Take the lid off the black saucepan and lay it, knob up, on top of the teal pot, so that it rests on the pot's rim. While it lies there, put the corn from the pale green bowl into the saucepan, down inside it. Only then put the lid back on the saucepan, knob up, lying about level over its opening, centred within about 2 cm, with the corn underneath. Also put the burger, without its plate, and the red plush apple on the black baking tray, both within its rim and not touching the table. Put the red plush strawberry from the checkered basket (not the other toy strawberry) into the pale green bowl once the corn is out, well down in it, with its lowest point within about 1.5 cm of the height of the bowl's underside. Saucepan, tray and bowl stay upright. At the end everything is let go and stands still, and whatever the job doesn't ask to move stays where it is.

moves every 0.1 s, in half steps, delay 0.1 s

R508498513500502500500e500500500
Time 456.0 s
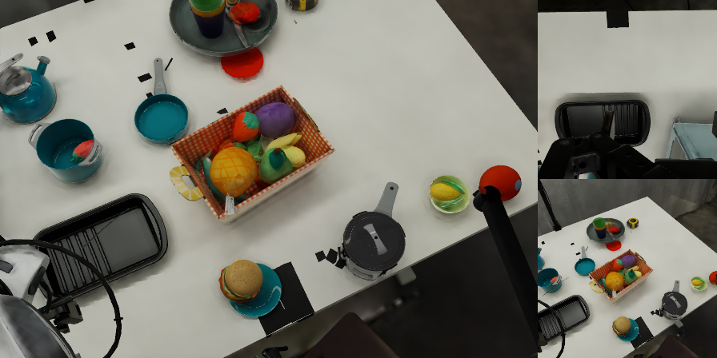C566 R424685275488599505410491457088e518582197

R535494549500508502500e499502496
R578486596501518506500e501502492
R627480630504524509500e501504484
R671478638504530511500e502508477
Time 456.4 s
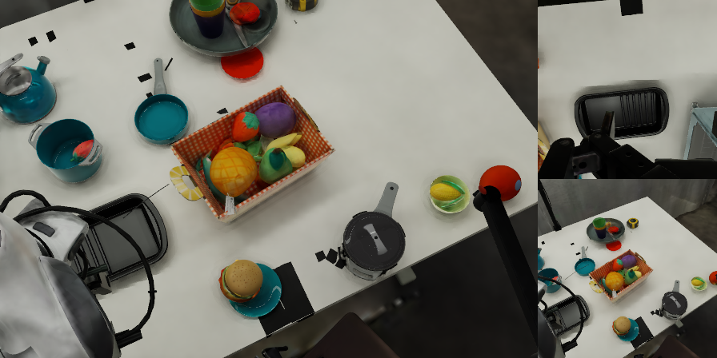C566 R435683289485599507407489466088e517582196

R712480629506534511500e499508472
R747482608508536511500e494510468
R771486574510538512500e491514461
R779490530512540512500e486516454
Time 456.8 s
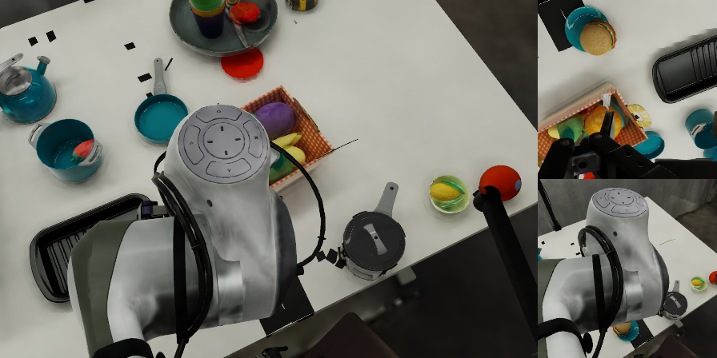C566 R483679315480597517402481492088e516584190

R776496485514538510500e479518451
R755502449516536507500e473520450
R722508422515534505500e468520455
R681512409513530504500e466520459
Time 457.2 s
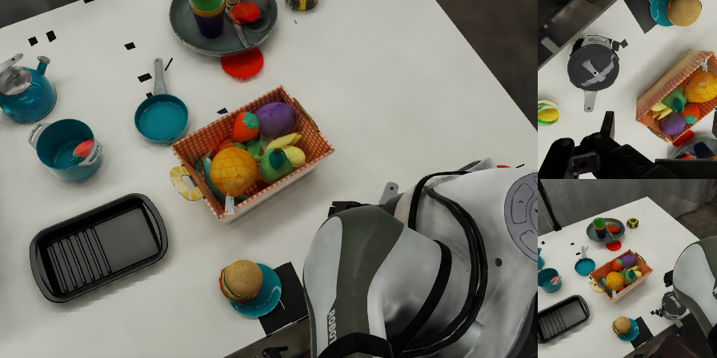C566 R540678310481592533406473519088e511587181

R635512411511524502500e468518467
R593510429508516501500e475514476
R549506457506510499500e483508487
R514504487e495504495
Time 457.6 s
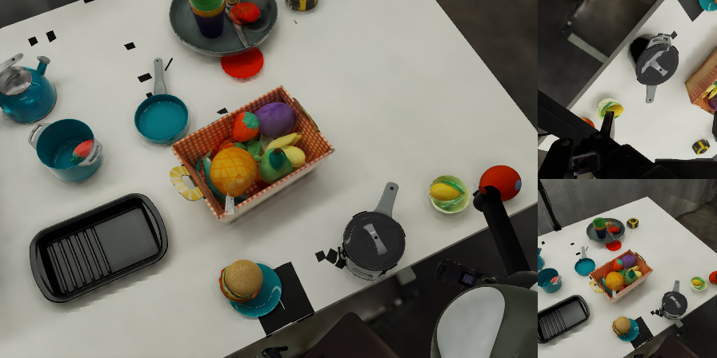C566 R567680293485589542410470532088e505590175

hold
hold
hold
hold
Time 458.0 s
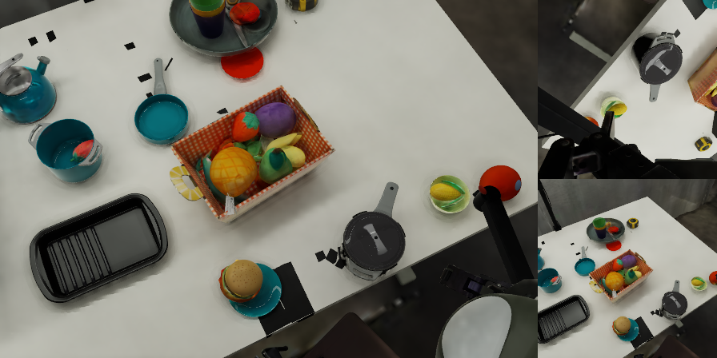C566 R568680292486589543411470533088e506590176

R496506501498498502500e505498503
R482522503495494509500e517490515
R461548507493488518500e534482533
R443568510490482524500e548472552
R428584507487478529500e555468571
R417592501483476531500e557466589
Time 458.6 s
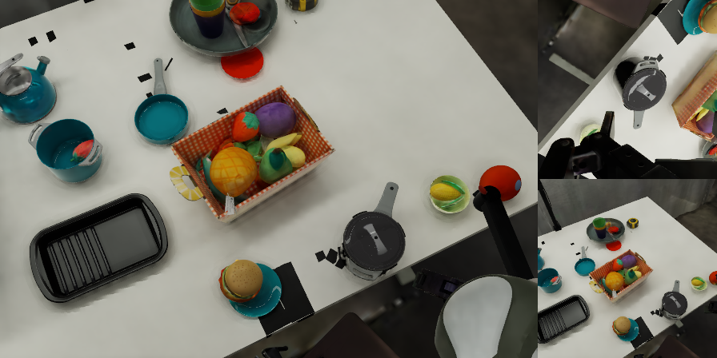C566 R558692293470589534412460526088e512587182

R407596492482476534500e554468608
R403596483480478534500e545472626
R406594472480480534500e531480641
R417588466481482530500e513488652
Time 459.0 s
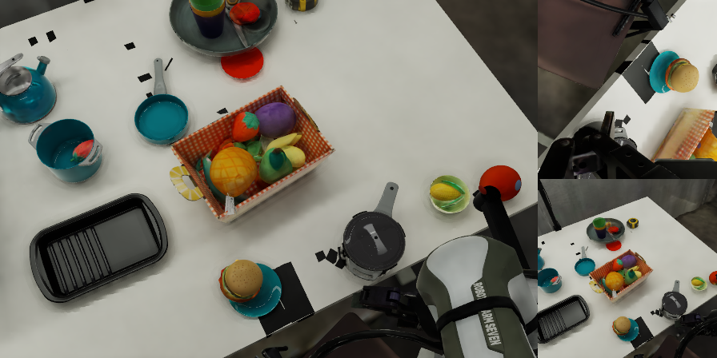C566 R535715288442580511422441519088e520581209

R430580462484486523500e490498658
R446572461485490517500e465510657
R463564462490492510500e443522648
R483554471494492503500e421534638
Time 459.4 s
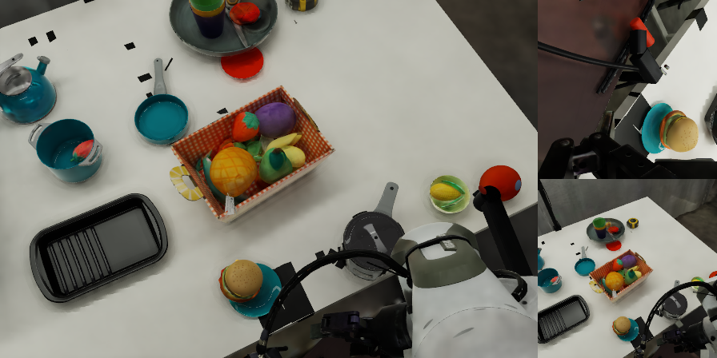C566 R523729280432573497428434521088e517581236

R503546481503490491500e387544628
R521544490507488482500e360558625
R534530510512488478500e360564592
R537510528519486478500e377560552
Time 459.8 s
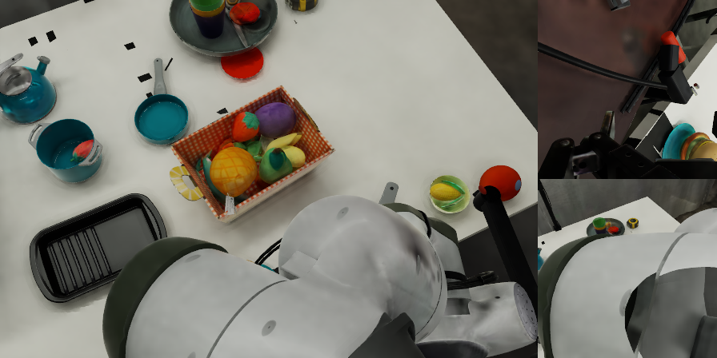C566 R525738276438578493422439514088e496591260

R543496539524484475500e384560531
R539488550526482473500e383562517
R532484555524480475500e393562503
R526480552523480480500e414554497
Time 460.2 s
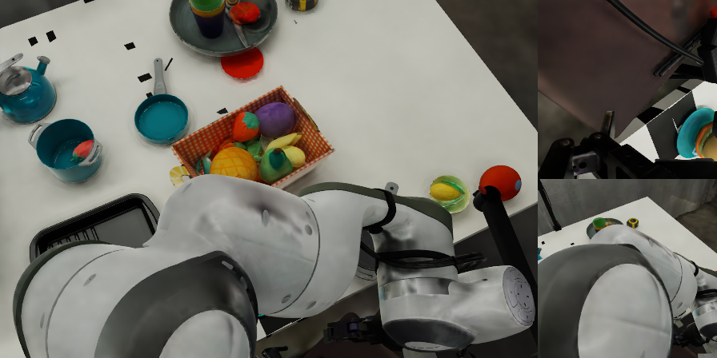C566 R534738285455589499411455494088e473603266

R521476547522484484500e436544493
R511478537516488487500e451530488
R502488522509492492500e470518489
R499496508e487508498
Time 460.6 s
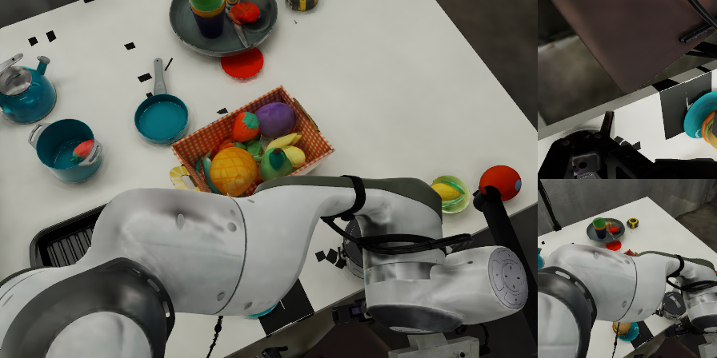C566 R537734294465594506408467479088e460611265

hold
hold
hold
hold
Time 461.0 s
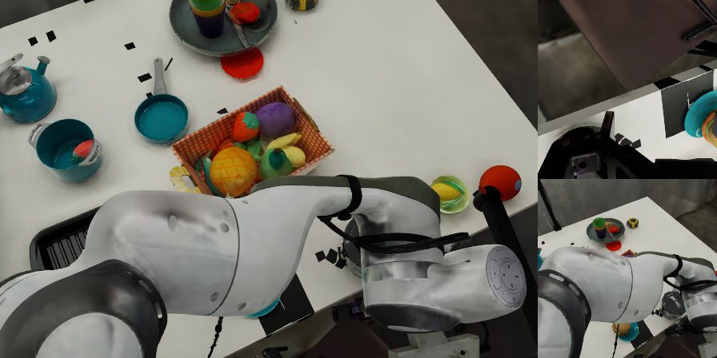C566 R538734294466594507408468478088e459612265

hold
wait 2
R494494521501496494500
R485486543502492487500
R474476574500486476500
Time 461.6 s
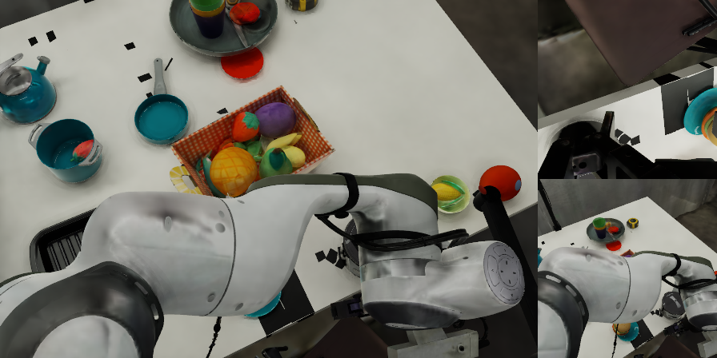C566 R537733297467594507408470475088e457613263

R471470586497482470500
R495468588496482468500
R525468581495484470500
R563472566496486476500
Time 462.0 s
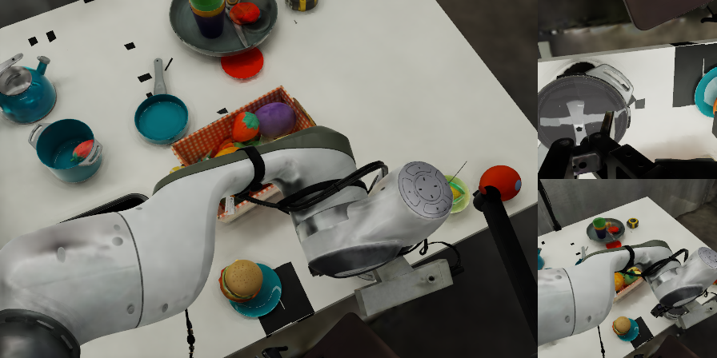C566 R533726315488599503408490463088e445619255

R576474562494488479500
R566484539496494489500
R543490525
R518498507
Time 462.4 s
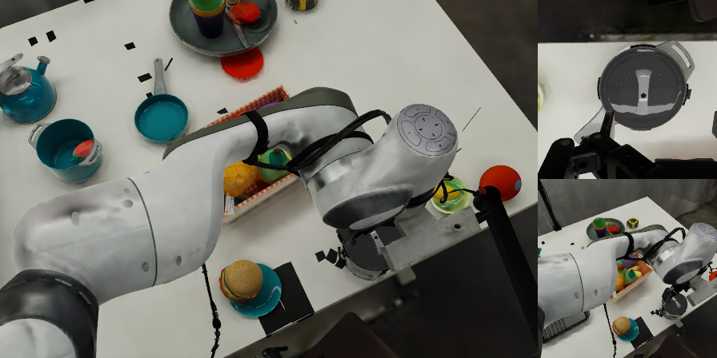C566 R546721326500600500410500457088e448624263

R505498503
R494502499
hold
hold
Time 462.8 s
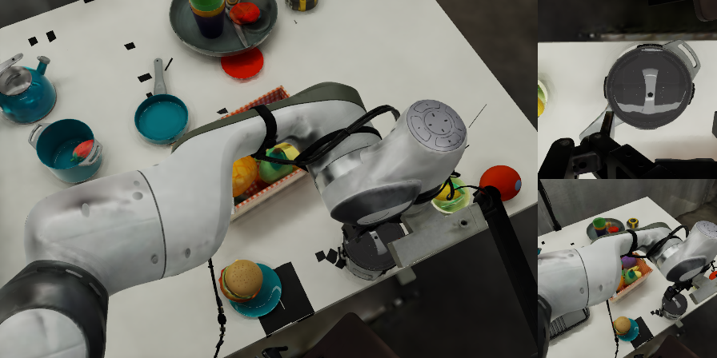C566 R547721327499600500410499457088e449624265

hold
hold
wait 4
R506522501500500500460
R511542502500500500460
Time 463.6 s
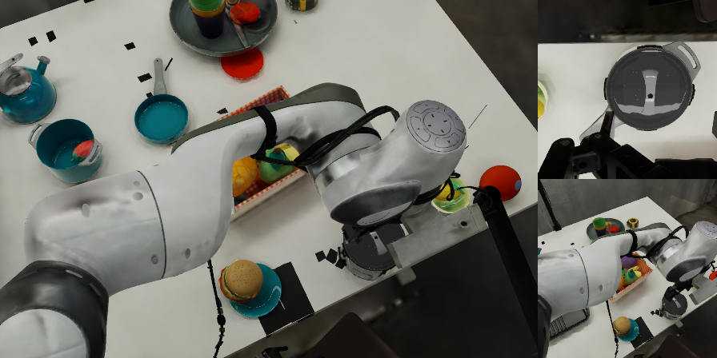C566 R548722326500600500410500457088e449624266

R511556502500498500460
R505554503502498498460
R501540504502500498471
R498532502500500498481
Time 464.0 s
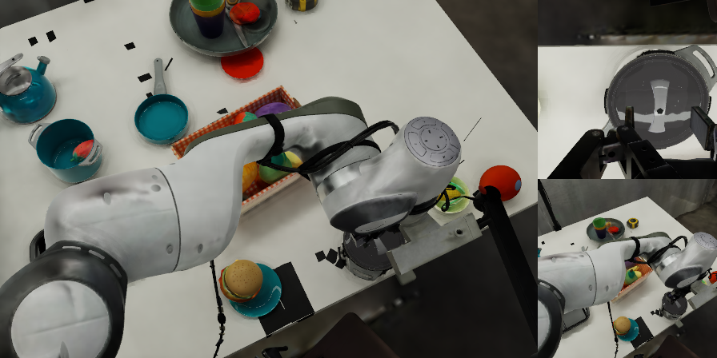C566 R549732326500600500410500456050e451626269

R502514500500500500491
R504502501
hold
hold
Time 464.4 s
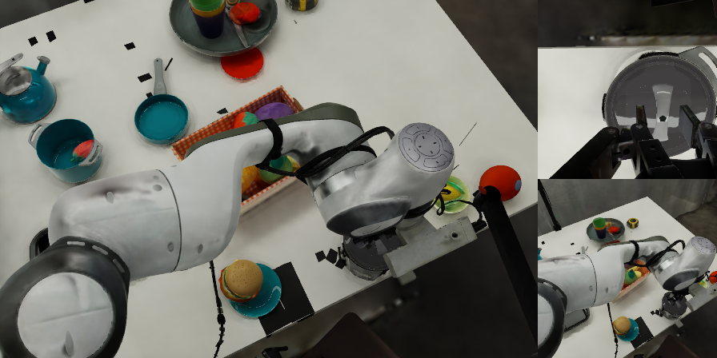C566 R549735326500600499410500457036e451628270

hold
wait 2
R500504500500500500464
R500506500500500500464
R500506500500500500466
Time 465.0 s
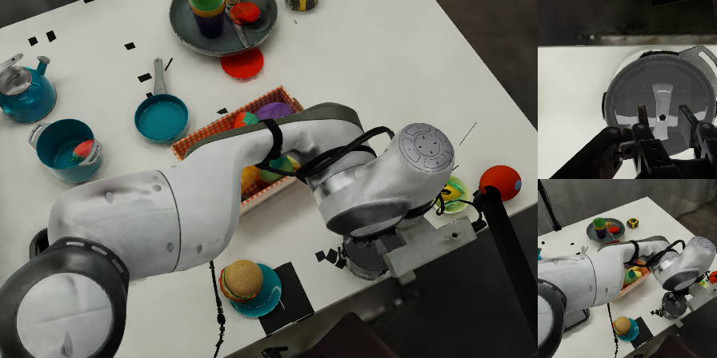C566 R549735327500600500410500456029e451628270

R502502500500500500477
R498476500500500500487
R494450503500500500489
R454432514500498500489
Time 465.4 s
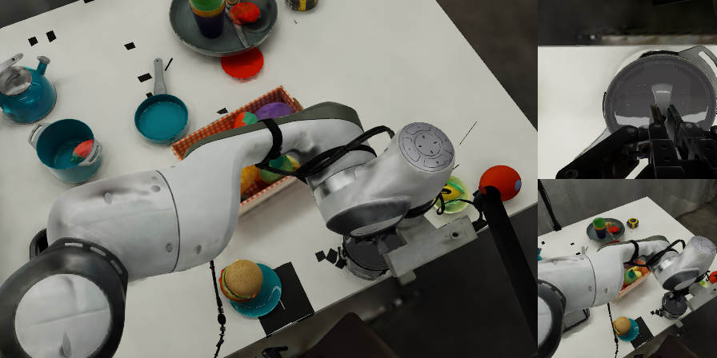C566 R549732327500600500410500456011e450628269

R419436523500498500489
R386454531498496498490
R378466532
R379472538498498500490
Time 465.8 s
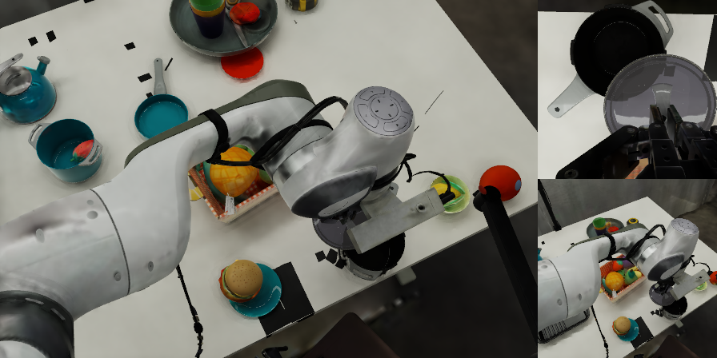C566 R527720334500600500411500454011e442624255

R383472539500496500490
R381478539
R379482538500496498490
R375490540
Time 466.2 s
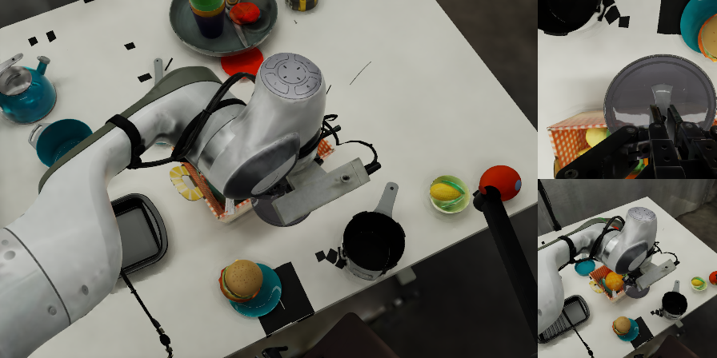C566 R504716341500600500413500451011e437625245

R377494542498498498490
R380498544498496500490
R380496546
R378494544500498500490
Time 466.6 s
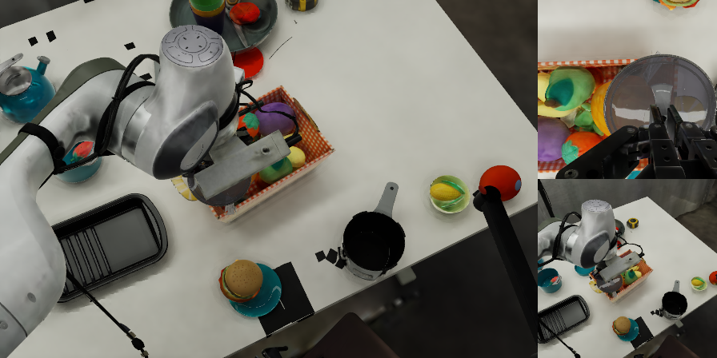C566 R477714350500600500415500448011e434628239

R376496542500496498490
R376500542500496498490
R378500544498496498490
R379502548
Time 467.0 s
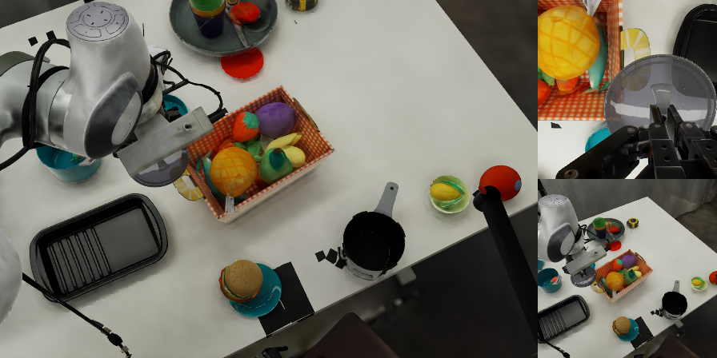C566 R449714358500600500417500445011e432631240

R379502550498498500490
R377504548
R374506547500498500490
R386506543
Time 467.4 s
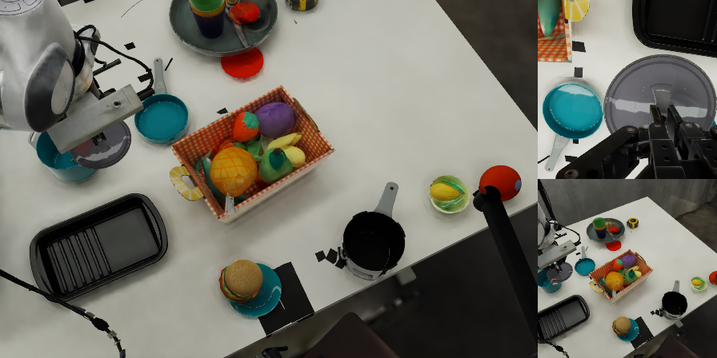C566 R422714367500600500418500443011e433636248

R399508540
R432506530
R451504523
R480500512
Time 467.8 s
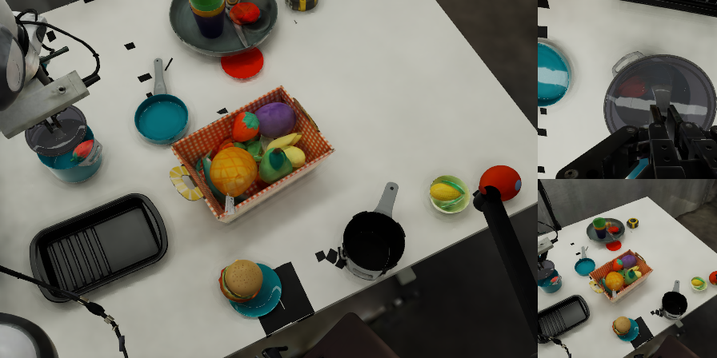C566 R404716373500600500418500443011e436642258

R493498505
hold
hold
hold
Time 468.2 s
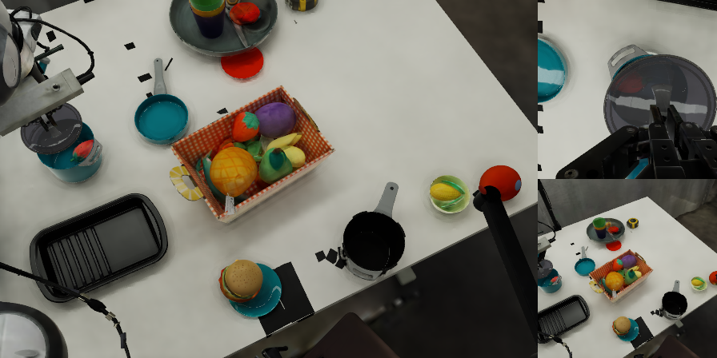C566 R402717374500600500418500443011e437643260

hold
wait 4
R514484508500522500490
R525468516500544500490
R548470528500562500490
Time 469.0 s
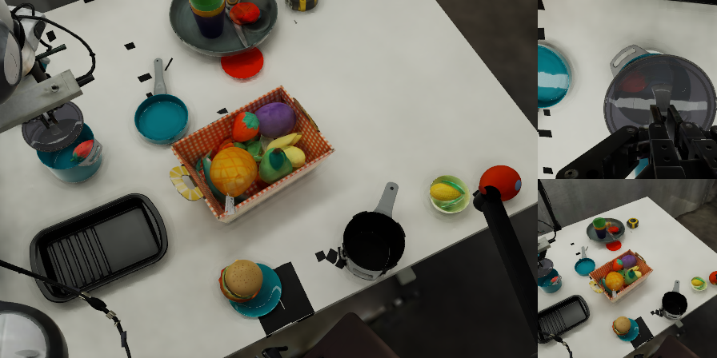C566 R404714375500600500412500453011e438643261

R561486536498574498490
R569504543498576498490
R565508543500576500490
R560510540500576500490
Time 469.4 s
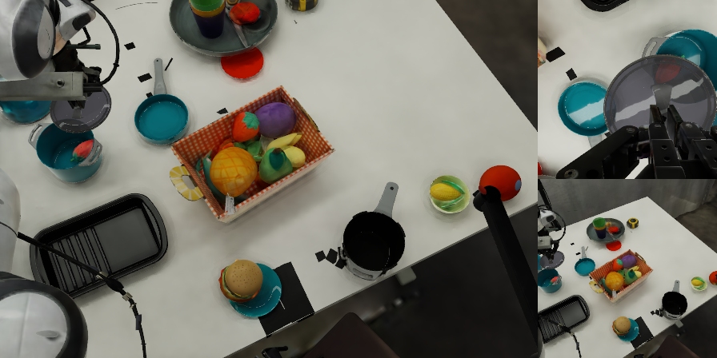C566 R419712385500600500401500514011e443643267

R559516536500576500490
R562524538500568500490
R562526542500560500490
R546524532500532500490
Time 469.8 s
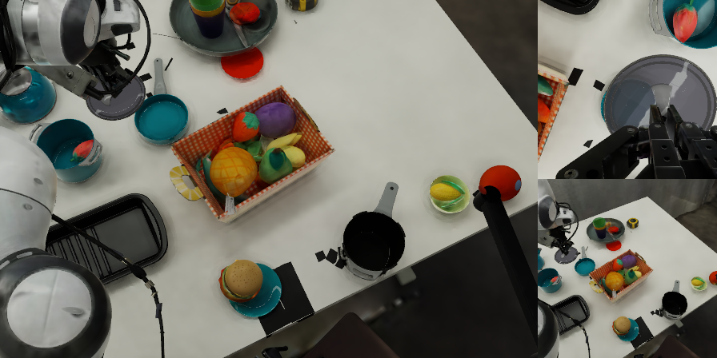C566 R432715391500600500418500558011e447645273

R531520525500506500490
R510510510
R501504504
R496500499
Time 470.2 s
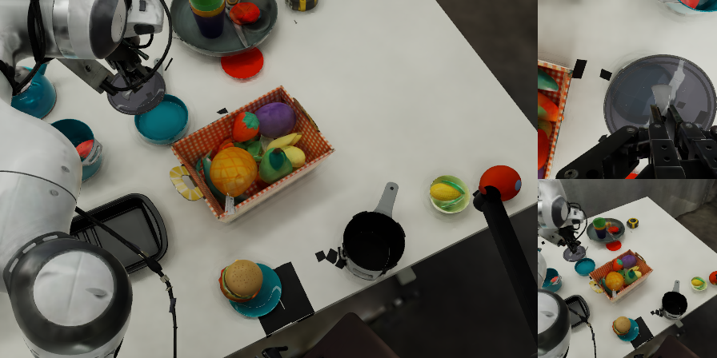C566 R437718396500600500423500564011e450647277

hold
hold
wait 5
R474500488500504500490
R447500477500506498490
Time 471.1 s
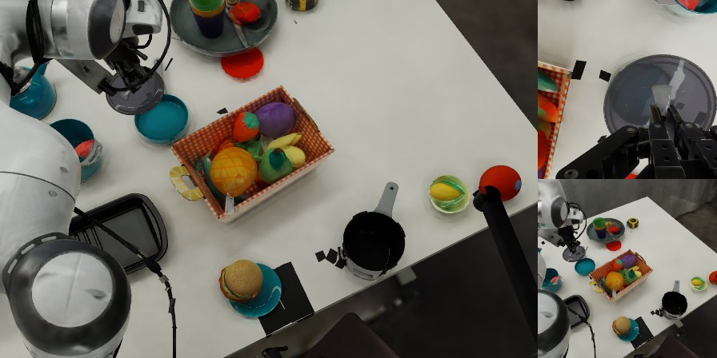C566 R437718395499600500424500565011e450647276

R405500456500510498490
R385500445500514498490
R385500445500514500490
R398500451500514500490
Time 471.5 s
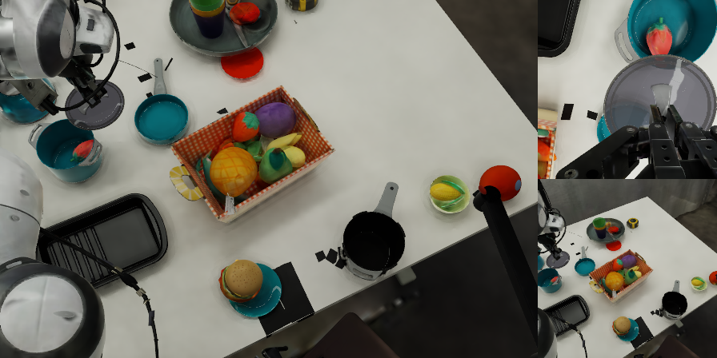C566 R416718386500600500429500571011e444647270

R429500468500508500490
R454500480
R485500495
hold
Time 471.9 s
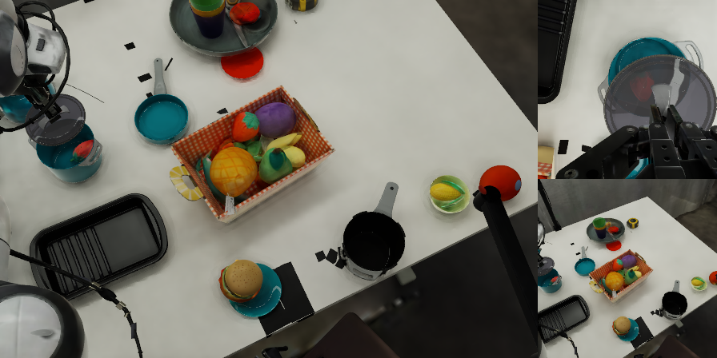C566 R402718379500600500433500574011e440648266

hold
hold
hold
hold
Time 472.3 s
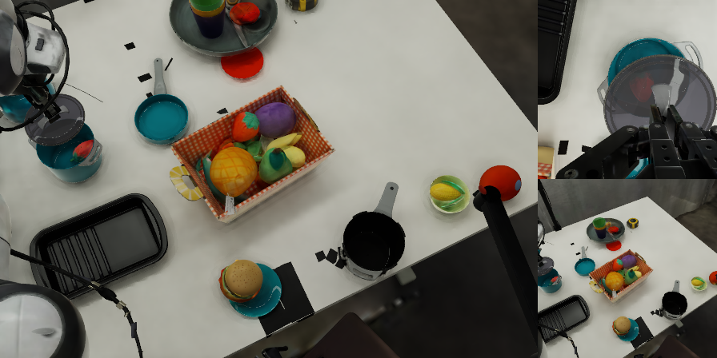C566 R402718379500600500433500574011e441648266

hold
hold
R494518491
R493536483
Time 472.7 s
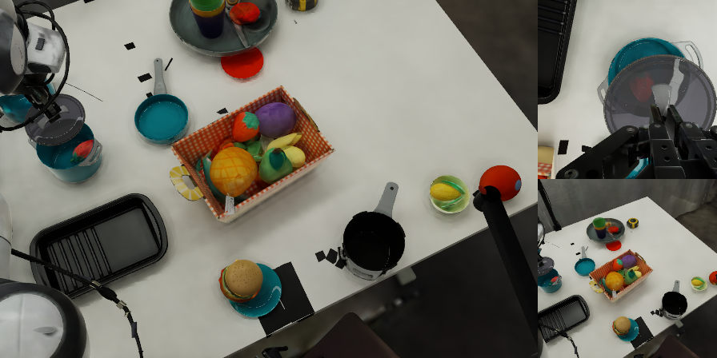C566 R402719379500600500433500574011e440648266

R494558487
R497566494
R502558502
R503546504
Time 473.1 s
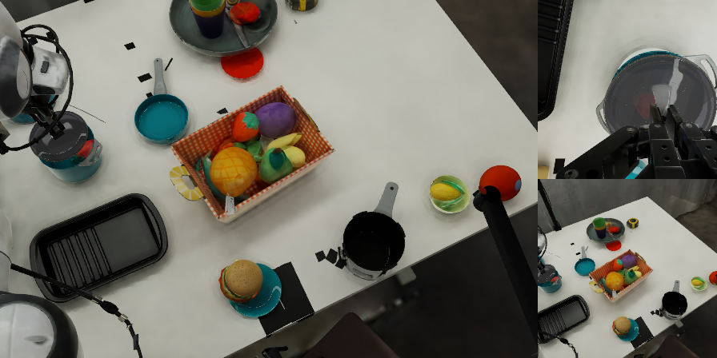C566 R401732377500600500433501574011e438653264

R498530502
R498524500
R500512502
hold
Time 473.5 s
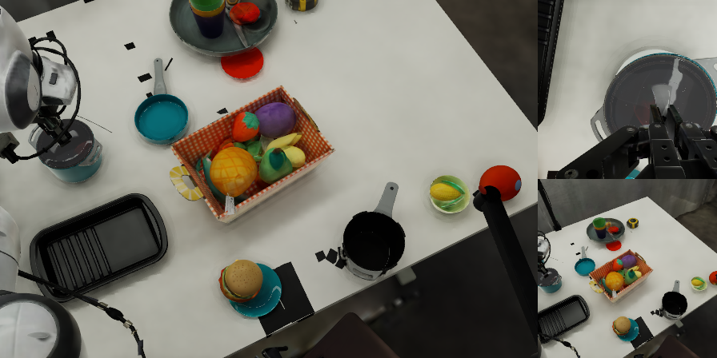C566 R401737377500600500433500574011e438656264

hold
hold
hold
R498500500500500500533
R498500500500500500534
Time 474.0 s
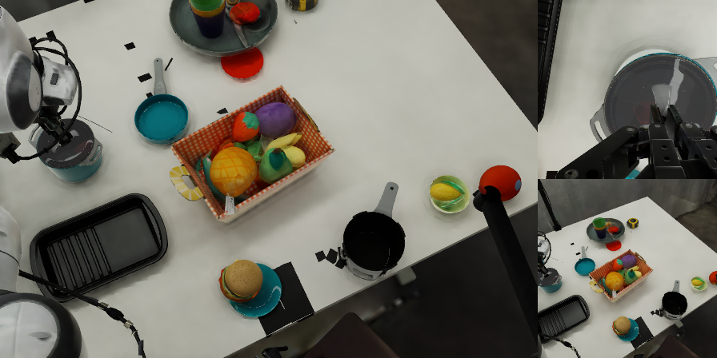C566 R401737377500600500433500574011e438656264

R504474499500502500532
R510448498500504498523
R551434491499510496513
R585442485497514494500
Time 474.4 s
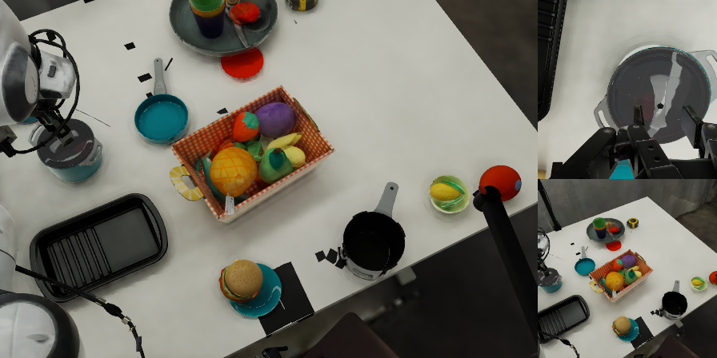C566 R403730377501600500435500576042e438653263

R623472482499520494500e480462459
R631486481499522492500
R635490480501522492500
R631488481501522492500
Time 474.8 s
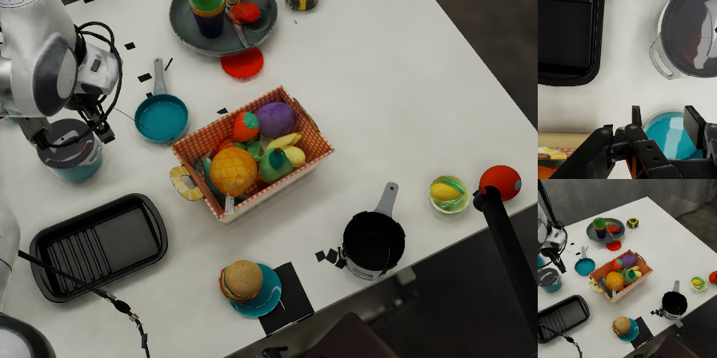C566 R428724374505600498447505585044e435646257

R633486482501522492500
R635486482501522492500
R631486483503522493500
R631486481503522493500
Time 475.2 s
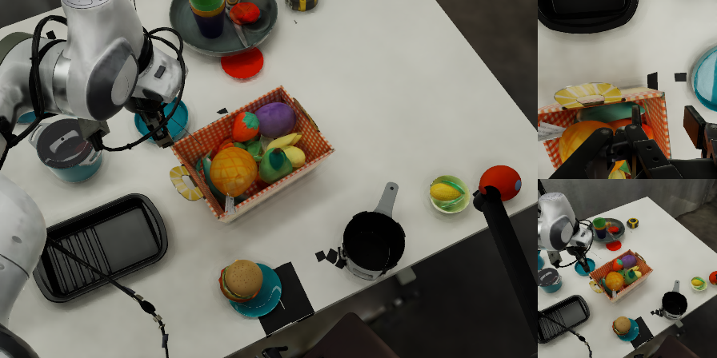C566 R457721371511599497463507593044e435644255

R631488481501522492500
R631488485501522492500
R634492488503522491500
R636494486503522491500
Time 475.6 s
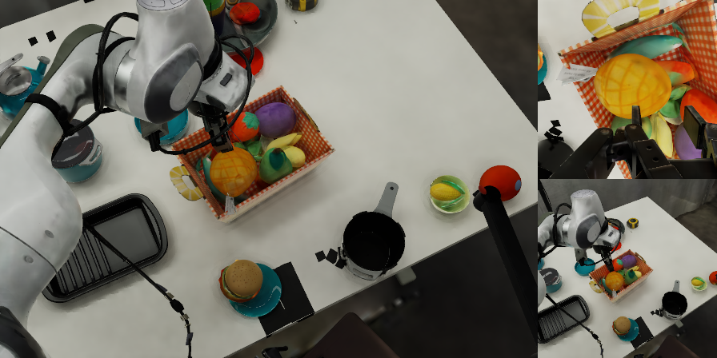C566 R485719368515599496481507598044e436643258

R633498482502520489500
R629500485502520489500
R631510485505522491500
R632518487505522491500
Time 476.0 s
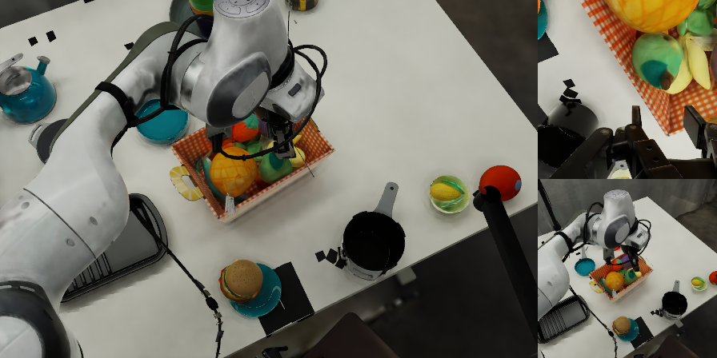C566 R514719364521598494498506600044e440646265

R632526487505522491500
R628530489503522491500
R628530489505520491500
R628530491505518491500e552508550
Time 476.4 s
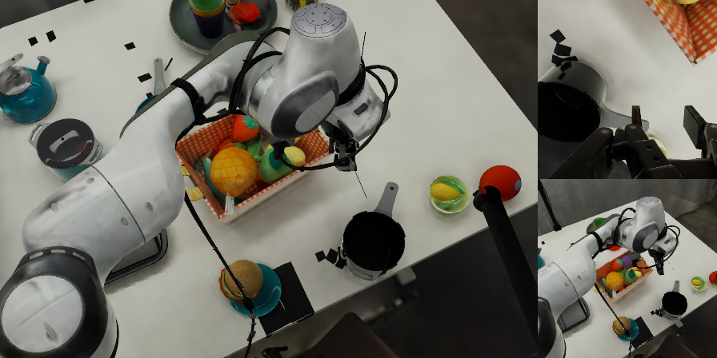C566 R542724361526596493516503599044e448650275

R628530489503512493500e560500550
R626530490502508498500
R618524491
R604524494
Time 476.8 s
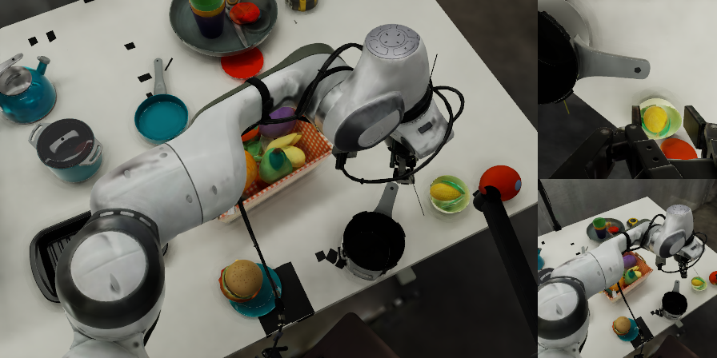C566 R570730358528596492524501597044e460652285

R571518498
R545514500e533492516
R517504503e513486506
R504500501
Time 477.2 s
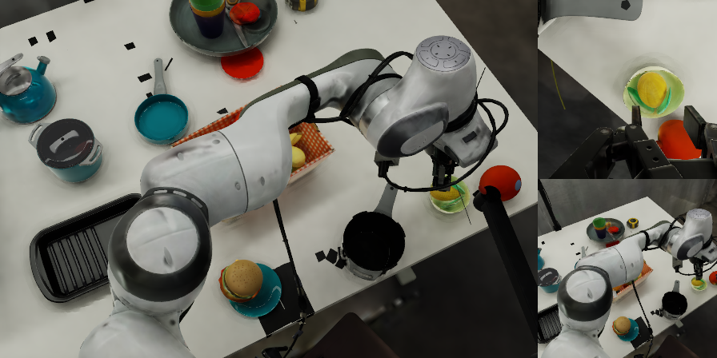C566 R584734357528596493524500597044e470653291

hold
hold
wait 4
R505526495
R510554490
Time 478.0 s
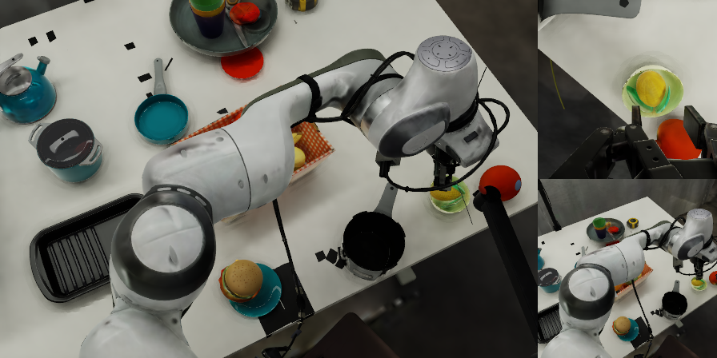C566 R584734357528596492524501597044e471652292

R519574493
R524572498
R517550503e526502512
R513534504e524490510
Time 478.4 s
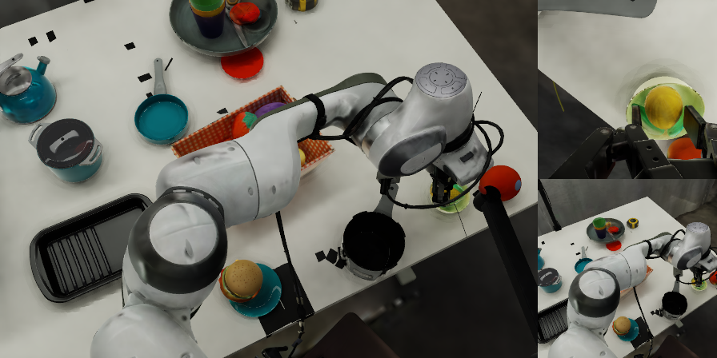C566 R588749354529595492524501597044e473658293

R505514503
R501502504
hold
hold
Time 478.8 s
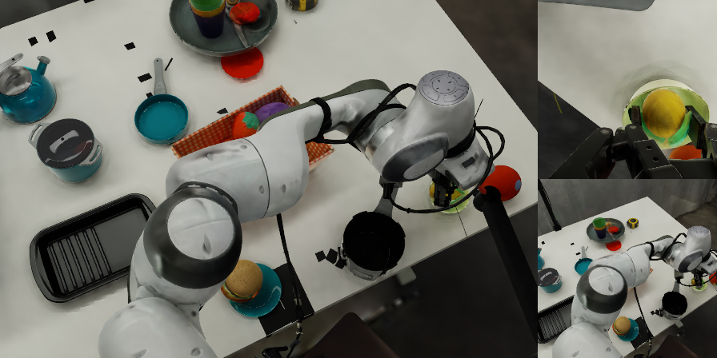C566 R589751355528596492524500597044e475657294

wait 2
R498500502500500500460
R500500502500500500460
R500500500500500500460
R500500500500500500468
